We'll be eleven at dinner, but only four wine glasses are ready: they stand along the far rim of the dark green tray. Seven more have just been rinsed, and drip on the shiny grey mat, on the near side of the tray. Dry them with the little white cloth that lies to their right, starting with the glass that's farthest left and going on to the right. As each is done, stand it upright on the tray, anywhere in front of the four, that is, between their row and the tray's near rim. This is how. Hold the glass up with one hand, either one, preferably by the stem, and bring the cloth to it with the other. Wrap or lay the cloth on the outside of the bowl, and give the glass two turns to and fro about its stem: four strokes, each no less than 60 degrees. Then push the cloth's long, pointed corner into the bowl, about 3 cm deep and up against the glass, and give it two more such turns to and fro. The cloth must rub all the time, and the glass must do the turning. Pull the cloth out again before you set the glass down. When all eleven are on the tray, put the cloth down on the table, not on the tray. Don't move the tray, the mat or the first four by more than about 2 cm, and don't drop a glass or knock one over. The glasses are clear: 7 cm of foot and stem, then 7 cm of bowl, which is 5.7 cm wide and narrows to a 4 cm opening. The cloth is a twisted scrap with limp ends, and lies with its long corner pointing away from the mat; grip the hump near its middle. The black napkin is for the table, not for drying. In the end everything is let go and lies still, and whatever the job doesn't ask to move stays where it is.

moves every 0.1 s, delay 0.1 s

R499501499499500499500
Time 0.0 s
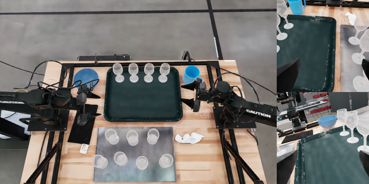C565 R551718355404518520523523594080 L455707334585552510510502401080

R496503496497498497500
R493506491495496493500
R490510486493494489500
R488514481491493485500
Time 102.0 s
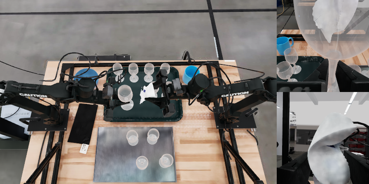C565 R504657326404475484485497599040 L490683330594534499499501400008

hold
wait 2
R495497499 L500499500499496497493
R490493500 L500500501498492494493
R488491501501499500500 L500500501497490493493
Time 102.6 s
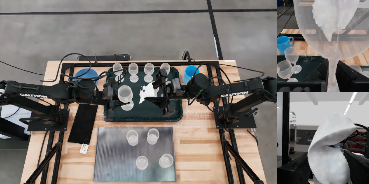C565 R503656326404475484484497599040 L490683330594533502502501400008

R491495501 L499499501498493495493
R491495501 L499500500498494495493
R489494501 L499500500497492494493
R488491501 L500500502497490493493
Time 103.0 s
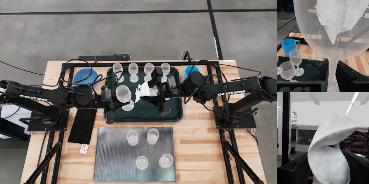C565 R500653326405475483483496598040 L490683330596527510511498401008

R492495501 L500499501498493495493
R492495502 L500500501498494496493
R489494501 L499501501498492495493
R487491502500499500500 L499500502497490493493
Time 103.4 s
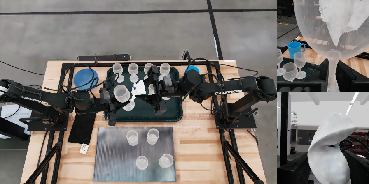C565 R495650326405475483483496598040 L490682330596518521523493403008

R491495501 L499500502498493495493
R492495501 L500501502498494496493
R491494500 L500501500498493496493
R490494501 L500500500498492495493
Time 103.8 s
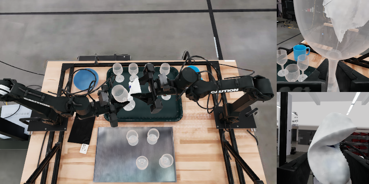C565 R492648326405475482482496598040 L490682331595513529530489405008

R492495501 L499500501498493495493
R494497501 L499501501498496497493
R495496501 L500500500499496497493
R493497501 L500501500499496497493
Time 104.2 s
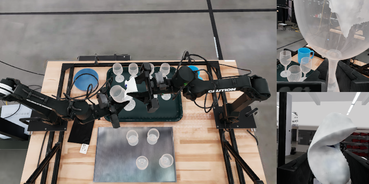C565 R488646326405475481482496598040 L489682331592507538538485409008

R493496501 L499501501499495497493
R494497501 L499501501499496497493
R495498501 L500500500499496498493
R496497501 L500501501499496498493
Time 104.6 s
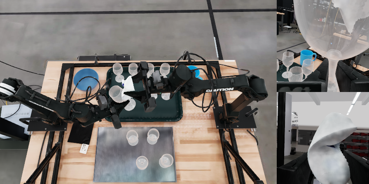C565 R486645326405475482482496598040 L489682331590503543543482412008

R496497500 L500500501499497498493
R496497500 L499500500499497498493
R497499501
L499500501498493495493
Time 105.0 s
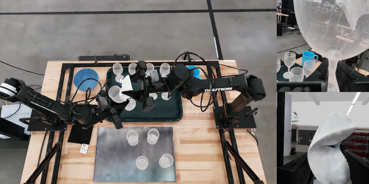C565 R484643326405476482482496598040 L489682331588501547547480414008

L499499502496487490493
L499499501501498493493
L500500499507511498493
L502500497511519500493
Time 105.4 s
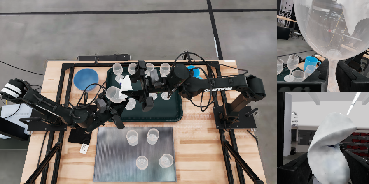C565 R484643326405476482482496598040 L489681332585494552549475417008

L502500496511519500493
L501499498511519500493
L501499497511519500493
L500500497511518500493
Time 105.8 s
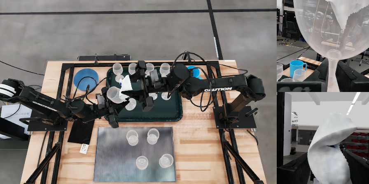C565 R484643326405476482482496598040 L490681331596489527525488404008

L500500497511518500493
L500500496511519500493
L500500497511519500493
L500501497511519500493
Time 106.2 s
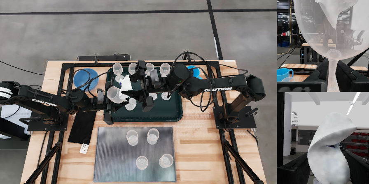C565 R484643326405476482482496598040 L490681330599487499500502400008

L499501497511518500493
L500501496511518500493
L500500497510518500493
L499500497510519500493
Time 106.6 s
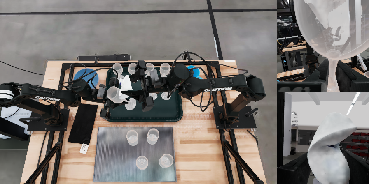C565 R484643326405476482482496598040 L490681329596489473475515405008

L499500497511519500493
L499502497511519500493
L499502498511518500493
L499501500502504500493
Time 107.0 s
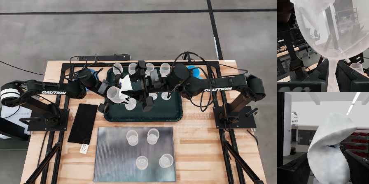C565 R484643326405476482482496598040 L490681327585494448451528418008

L500500501494489500493
L501500502489482500493
L501500503489481500493
L501500503489481500493
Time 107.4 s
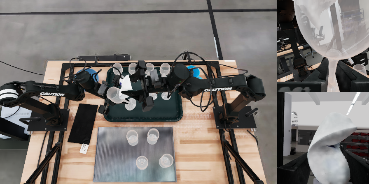C565 R484643326405476482482496598040 L490681328591491459462523410008

L501500504489481500493
L500499503489482500493
L500500504489481500493
L499500503489482500493
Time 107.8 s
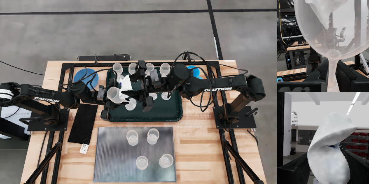C565 R484643326405476482482496598039 L490681329598487485486509401008

L500501503489481500493
L500500503489481500493
L500500503489482500493
L499500504489482500493
